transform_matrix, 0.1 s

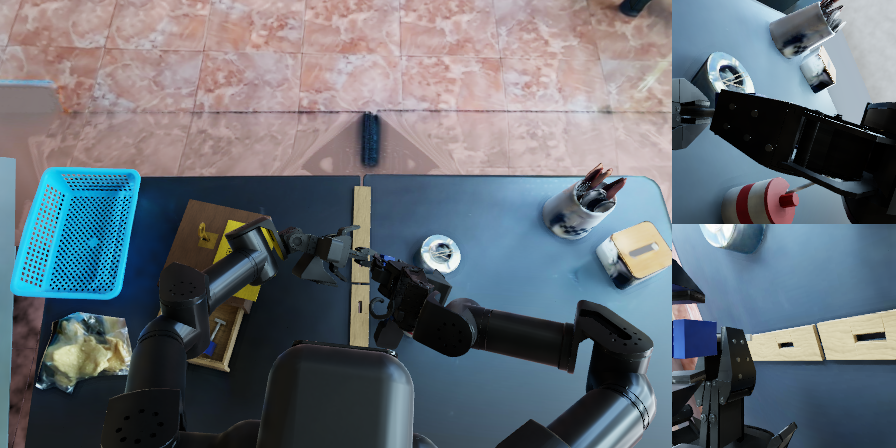R 442 -93 142, 65 21 -73, 4 95 31, 49. L 462 -74 101, -1 -93 -37, -91 16 -37, 6. Camera 40 -1 1257, 40 2 -92, 8 -100 1
right matrix: -0.759 0.044 0.650 0.442 0.231 0.951 0.206 -0.093 -0.609 0.306 -0.732 0.142; gripper: 0.049
left matrix: -0.405 -0.914 -0.012 0.462 -0.333 0.159 -0.930 -0.074 0.852 -0.373 -0.369 0.101; gripper: 0.006

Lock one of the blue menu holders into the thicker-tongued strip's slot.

right matrix: -0.760 0.039 0.648 0.442 0.227 0.951 0.209 -0.093 -0.609 0.306 -0.732 0.142; gripper: 0.005
left matrix: -0.404 -0.915 -0.011 0.462 -0.332 0.158 -0.930 -0.074 0.852 -0.372 -0.368 0.101; gripper: 0.000
